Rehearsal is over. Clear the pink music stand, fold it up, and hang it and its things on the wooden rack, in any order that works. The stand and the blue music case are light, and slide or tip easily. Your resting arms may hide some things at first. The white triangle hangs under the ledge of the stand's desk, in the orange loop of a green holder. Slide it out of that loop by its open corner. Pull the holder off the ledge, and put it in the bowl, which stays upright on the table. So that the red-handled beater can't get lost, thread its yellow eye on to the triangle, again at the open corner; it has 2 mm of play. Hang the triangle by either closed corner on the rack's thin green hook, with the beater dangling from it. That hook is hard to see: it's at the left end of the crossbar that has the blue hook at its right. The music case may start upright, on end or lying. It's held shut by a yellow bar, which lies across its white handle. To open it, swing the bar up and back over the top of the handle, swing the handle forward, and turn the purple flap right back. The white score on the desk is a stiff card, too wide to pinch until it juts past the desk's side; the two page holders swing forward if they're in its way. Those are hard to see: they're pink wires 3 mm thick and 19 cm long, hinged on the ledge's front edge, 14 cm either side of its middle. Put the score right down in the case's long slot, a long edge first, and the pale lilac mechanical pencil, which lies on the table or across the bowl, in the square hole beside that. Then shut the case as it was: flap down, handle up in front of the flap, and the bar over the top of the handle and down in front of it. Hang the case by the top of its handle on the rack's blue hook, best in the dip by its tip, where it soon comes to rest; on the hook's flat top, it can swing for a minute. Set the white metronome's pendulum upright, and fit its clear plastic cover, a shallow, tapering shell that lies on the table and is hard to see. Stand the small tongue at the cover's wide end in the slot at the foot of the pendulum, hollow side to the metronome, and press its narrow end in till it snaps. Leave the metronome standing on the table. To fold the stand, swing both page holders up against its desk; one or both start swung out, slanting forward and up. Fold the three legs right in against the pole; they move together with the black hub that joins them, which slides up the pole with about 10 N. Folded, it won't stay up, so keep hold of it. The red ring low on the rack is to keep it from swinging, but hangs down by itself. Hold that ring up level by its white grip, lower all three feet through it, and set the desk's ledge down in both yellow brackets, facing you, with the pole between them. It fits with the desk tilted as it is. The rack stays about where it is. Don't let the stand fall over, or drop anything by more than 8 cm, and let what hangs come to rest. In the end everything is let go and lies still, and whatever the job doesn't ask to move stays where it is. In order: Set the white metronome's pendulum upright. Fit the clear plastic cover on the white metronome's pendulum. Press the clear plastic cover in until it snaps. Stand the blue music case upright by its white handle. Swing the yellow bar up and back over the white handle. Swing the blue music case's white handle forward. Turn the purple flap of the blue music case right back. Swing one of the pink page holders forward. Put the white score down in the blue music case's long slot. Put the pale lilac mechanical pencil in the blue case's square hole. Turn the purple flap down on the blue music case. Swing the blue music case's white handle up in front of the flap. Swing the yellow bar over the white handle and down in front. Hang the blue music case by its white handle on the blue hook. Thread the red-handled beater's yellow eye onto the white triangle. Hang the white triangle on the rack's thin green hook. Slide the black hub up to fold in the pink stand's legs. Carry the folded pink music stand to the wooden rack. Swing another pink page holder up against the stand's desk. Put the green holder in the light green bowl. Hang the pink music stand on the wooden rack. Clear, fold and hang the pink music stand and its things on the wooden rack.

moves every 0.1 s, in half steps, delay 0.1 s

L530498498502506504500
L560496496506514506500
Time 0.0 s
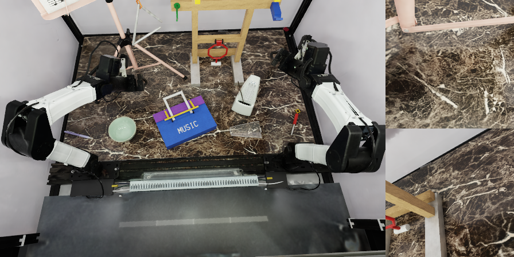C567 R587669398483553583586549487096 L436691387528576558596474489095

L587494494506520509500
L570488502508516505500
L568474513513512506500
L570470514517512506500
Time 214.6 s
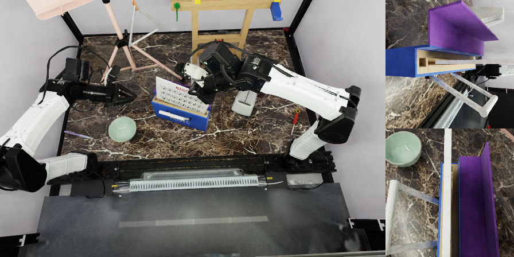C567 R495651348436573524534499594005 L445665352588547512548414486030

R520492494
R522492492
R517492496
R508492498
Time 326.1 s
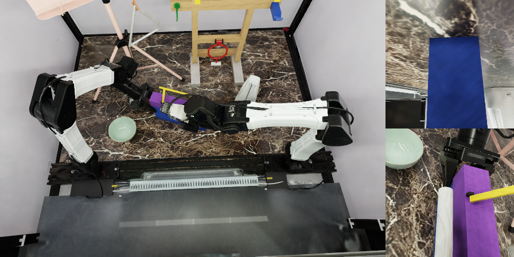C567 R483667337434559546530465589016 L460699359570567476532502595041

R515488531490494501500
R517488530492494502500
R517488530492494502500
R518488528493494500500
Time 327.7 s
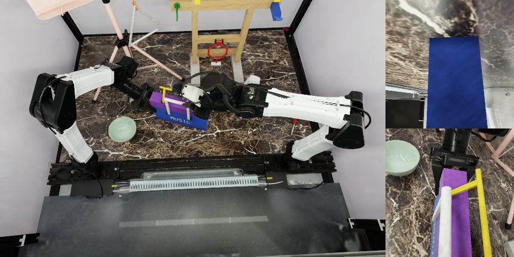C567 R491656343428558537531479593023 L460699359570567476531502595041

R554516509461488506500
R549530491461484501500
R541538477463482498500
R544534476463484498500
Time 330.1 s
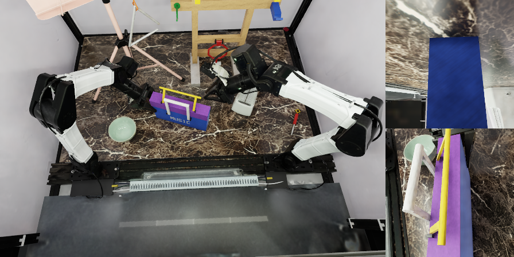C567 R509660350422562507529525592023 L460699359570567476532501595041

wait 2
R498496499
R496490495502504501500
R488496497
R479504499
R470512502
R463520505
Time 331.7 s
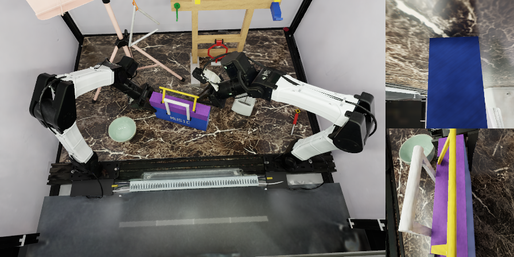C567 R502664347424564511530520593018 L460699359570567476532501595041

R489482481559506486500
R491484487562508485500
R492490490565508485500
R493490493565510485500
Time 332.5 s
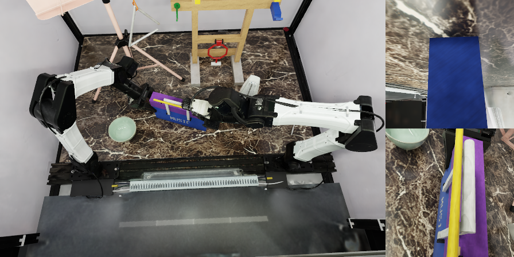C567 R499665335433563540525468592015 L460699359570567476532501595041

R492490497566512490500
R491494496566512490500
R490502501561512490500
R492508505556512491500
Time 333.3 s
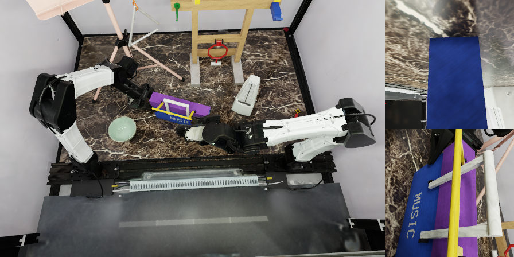C567 R497669331439545565518428567015 L460699359570567476532501595041

R496502500533508497500
R495508497532508495500
R496504500529508495500
R496496502520508499500
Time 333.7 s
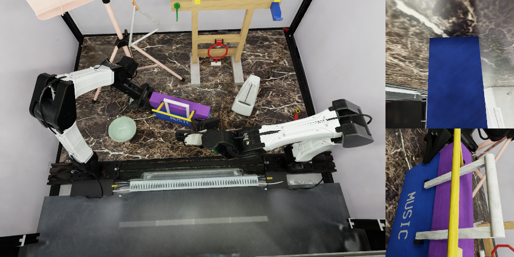C567 R497671330440539570516420558015 L460699359570567476532501595041

R498492503514508500500
R500492504511508502500
R501494503509508501500
R499494502509506501500
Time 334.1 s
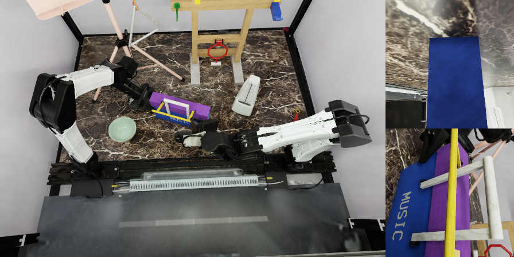C567 R496670330441536573516417554015 L460699359570567476532501595041

R500498500507506500500
R499498502504504500500
R500512500514504497500
R499524494526502493500
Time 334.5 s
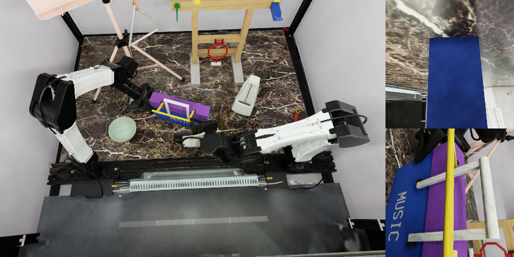C567 R496670330443533575518415551015 L460699359570567476532501595041

R498538492534502488500
R498542492538500486500
R500530500533502493500
R502522504527502498500
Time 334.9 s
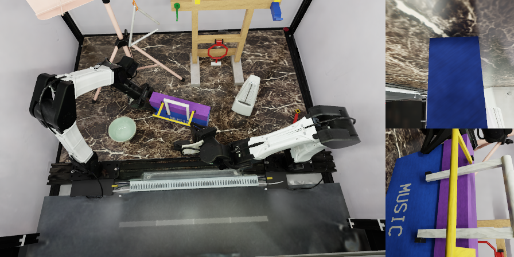C567 R496678329445526580510408537015 L460699359570567476532501595041

R503518507519502503500
R503520507515500503500
R505522510512498503500
R506524513511498502500
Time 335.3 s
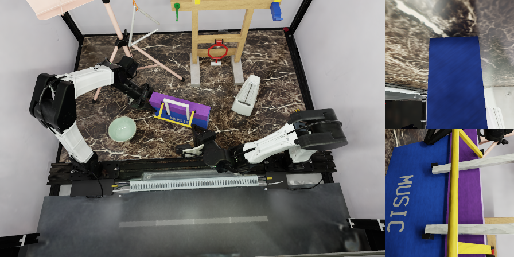C567 R498683330447518583508404526015 L460699359570567476532501595041

R507526519511498502500
R508526524509498501500
R508526529509496501500
R508526532508496498500
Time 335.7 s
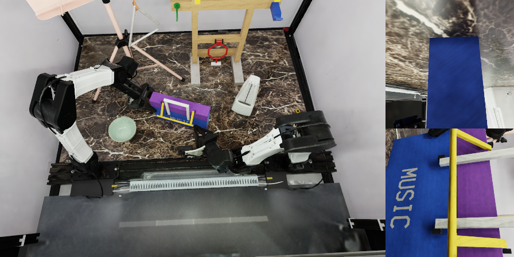C567 R500688332447513584508402521015 L460699359570567476532501595041

R507524530508494498500
R507524530508492498500
R503518521505492496500
R497514512502490497500
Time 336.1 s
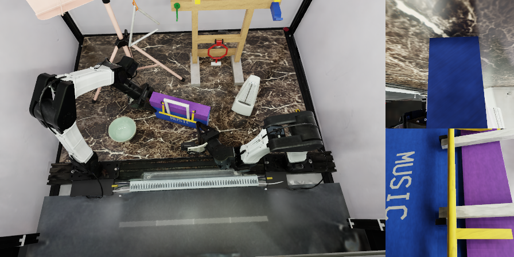C567 R502691336449509585510402516015 L460699359570567476532501595041

R495514508500492493500
R495514508500494493500
R496506507500494493507
R496496507499494494507
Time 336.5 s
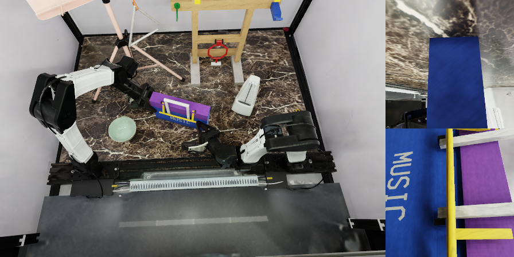C567 R502691337448508585509402515016 L460699359570567476532501595041

R507494493499494494505
R511492479498496496500
R517488470
R511488476
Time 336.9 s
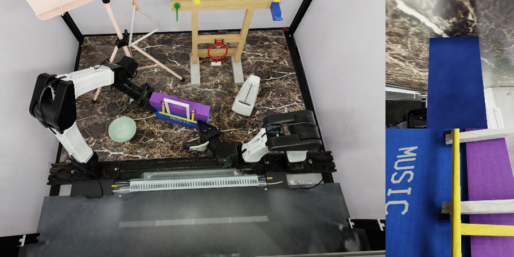C567 R504691337447510584506401515021 L460699359570567476532501595041

R511488476
R512488482
R515488481
R513486480497500505500
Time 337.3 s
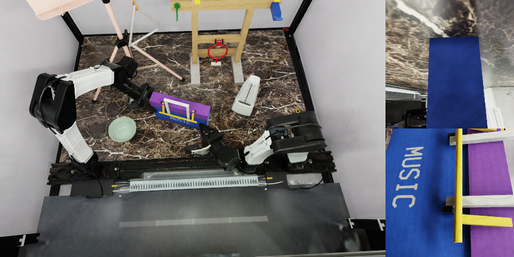C567 R505691334447510584504401514021 L460699359570567476532501595041

R512486482497500505500
R512486482497500505500
R510488485497500505500
R507488490497500505500
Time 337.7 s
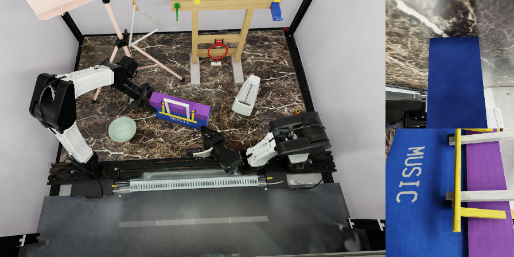C567 R507691331446510584504401514021 L460699359570567476532501595041

R503490495497500505500
R502490497498500506500
R502488497498500506500
R502488497497498508500
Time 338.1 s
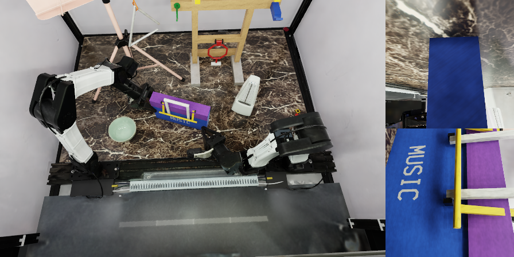C567 R507691331447510584504401514021 L460699359570567476532501595041

R500488496497498508500
R499490497497498505500
R497494498
hold
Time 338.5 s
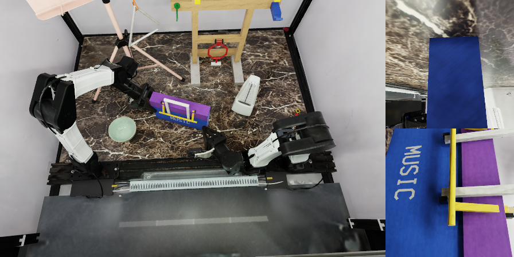C567 R508689330447509584506401515021 L460699359570567476532501595041

R497504498
R497506498
R497504498
R497502498
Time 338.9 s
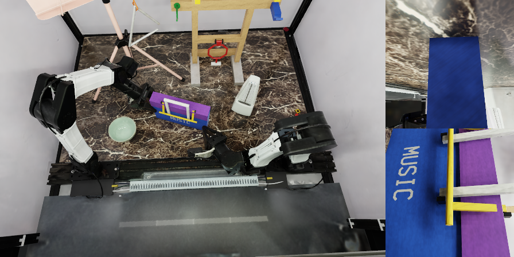C567 R508689330447510584507401516021 L460699359570567476532501595041

hold
hold
hold
hold
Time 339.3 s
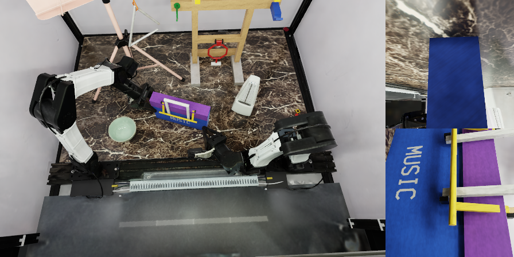C567 R508690330446510584505401516021 L460699359570567476532501595041

hold
R487492509492510512500 L494492506500494500490
R477488516485518524500 L488484511500490500490
R469482523478526534500 L477484521500480500490
R470482531474532536500 L467484529500472500490
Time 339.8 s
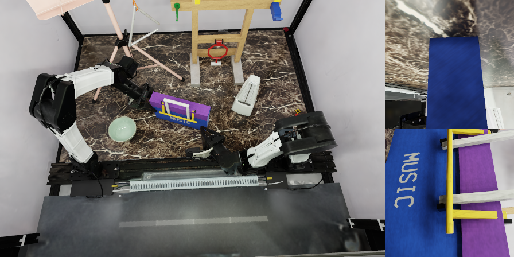C567 R505688330447510584512403520021 L460699359570567476531501595041

R477490535474536533500 L455484540500464500490
R483496541475538531500 L451484550500458500490
R487498546477538533506 L454484553501458498490
R488500545477538533506 L457484556502458497490
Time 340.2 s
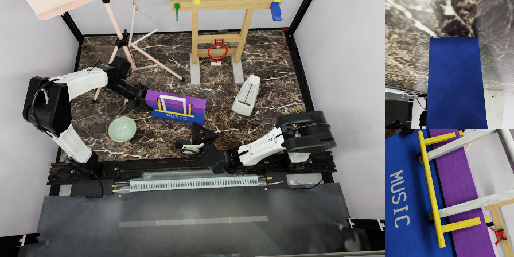C567 R497683332455512588535411530022 L454698361571568484519503598041

R488502545479538532505 L465492551504464498490
R488500545479538532500 L471498548504468498490
R491500544481538533500 L482498539504478498490
R494498546481538533500 L487498532506484499490
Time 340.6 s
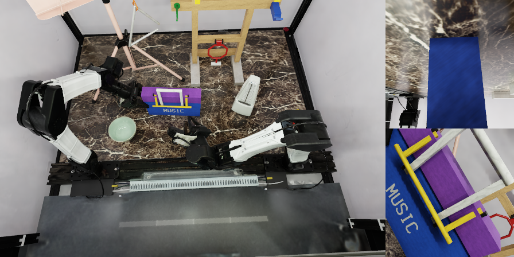C567 R492679336464516592556425534027 L450698365573568493506504600041

R497498546482538531500 L487498532506488499490
R498496544484538532500 L488498530507488500490
R503496543484536532505 L488498530507490500490
R506496542486536533505 L488498530507490500490
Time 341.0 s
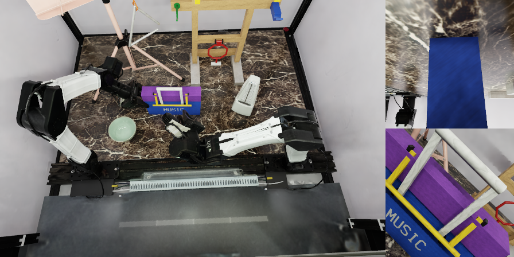C567 R487674341473520594575443534027 L450698365574568494504505600041

R509496541487536532505 L486498529507490500490
R507494540488536533500 L486498529507490500490
R510494540488536533500 L488498526507492500490
R514496538489534531500 L491498521506494499490
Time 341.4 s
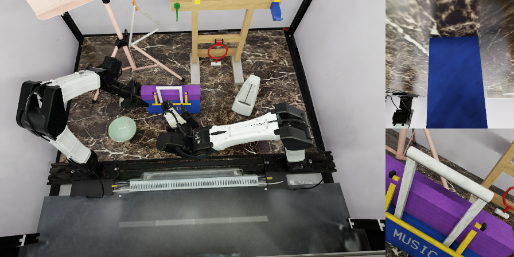C567 R484670344482525595590465527032 L449698366574568496502504600041

R518504531494526520500 L495498516504496500490
R519508529494524517500 L497498512
R517510525495522516500 L497498512
R510504528494522517500 L498498511
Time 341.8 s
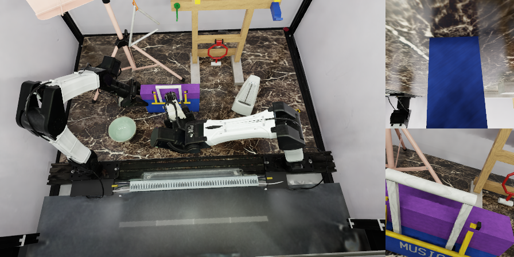C567 R484667347488528595597482518032 L449699367574568497501503600041

R510506525498518511500 L499498509
R513508525497516508500 L501498506
R513510525497516508500
R510506525497518512500
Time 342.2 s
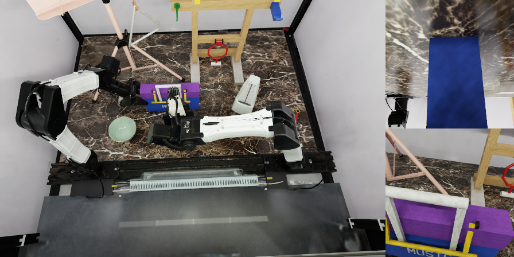C567 R484665348491530595599494512032 L448699369574568499500502600041

R509506527497518512500
R511510524500514504500
R511516519500510496500
R511518516501508491500
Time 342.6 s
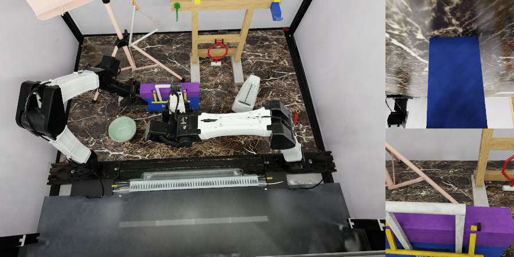C567 R484663350493532595600504506032 L448699369573568499499501600041

R509518515502506489500
R507516514502506489500
R509516515503504488500
R507514514504504491500
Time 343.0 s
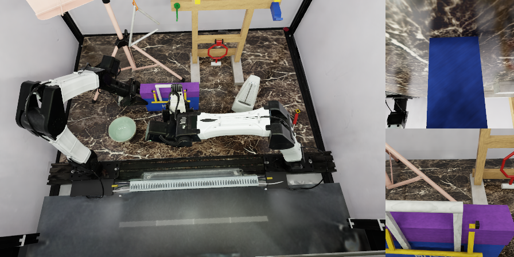C567 R484664350494533594600504505032 L448699369573568500499502600041

R507508512504504493500
R506502506503502495500
hold
R500496500
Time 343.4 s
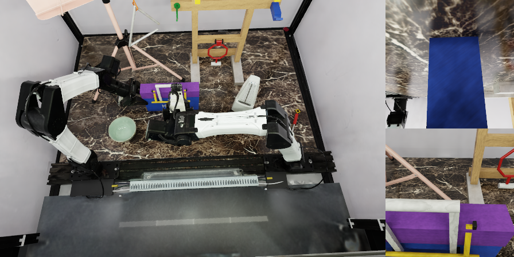C567 R485666352497533594600501503032 L448699369573568500499502600041

R500494500
R500494500
R500494500
R498496499
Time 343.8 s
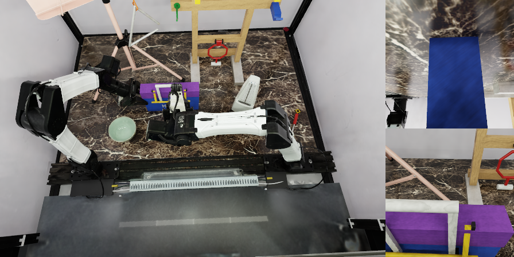C567 R485666352497532595600500503032 L448699369573568500499502600041

hold
hold
L500500500500500500530
L500500500500500500530
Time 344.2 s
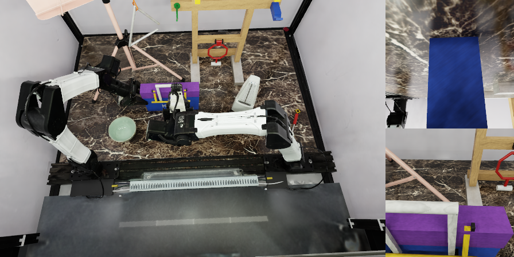C567 R485666352497532595600500503032 L448699369573568500499502600041

L500500500501500498529
L502498497
L503496495
L503498495
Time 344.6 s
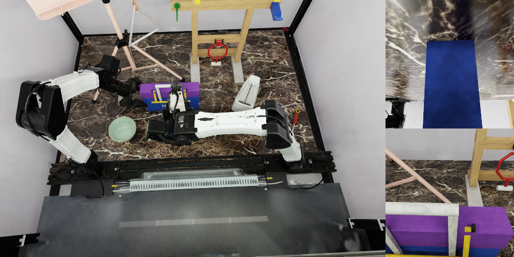C567 R485665352497531595600501503032 L448699370572570501498501600070

L504498493
L485482493
L467466493
L451452492
L443438492
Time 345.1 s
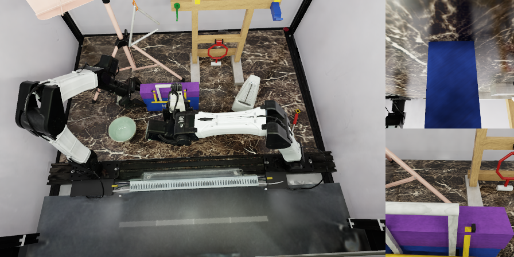C567 R485665352497531595600501503032 L445698370573569500497503600070

L444428490504504498500
L446426484503506499500
L464444482501506498500
L481464478498508499500
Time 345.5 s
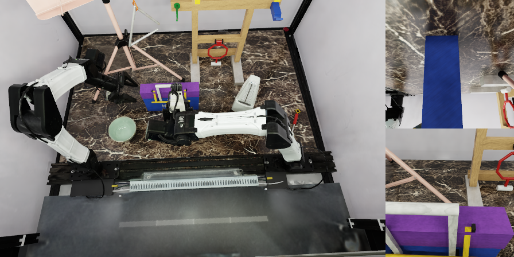C567 R485665352497531595600501503032 L437690372573569503495501600070

L496478476498508499500
L500482481499506497500
L500480488
L501480491
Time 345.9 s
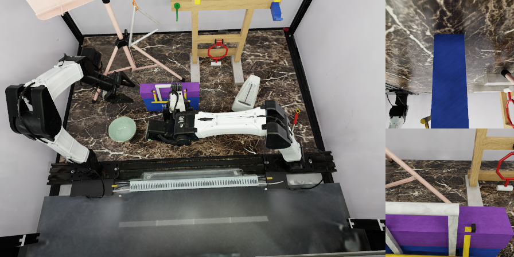C567 R485665352497531595600501503032 L435689370572569500498503600070

L500482496
L501484498
L500492500
hold
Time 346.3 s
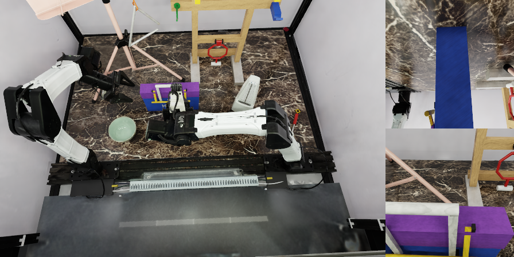C567 R485665352497531595600501503032 L436687369573568500499501600070

hold
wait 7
R500504514
R502508527
R503514540
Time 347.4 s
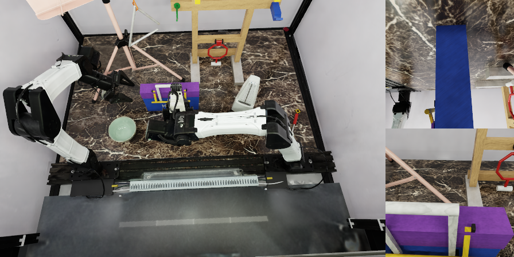C567 R484665352497531595600500503032 L435686369573568500499501600070

R505518548
R506512547
R501500539497498508500
R499494528496496509500
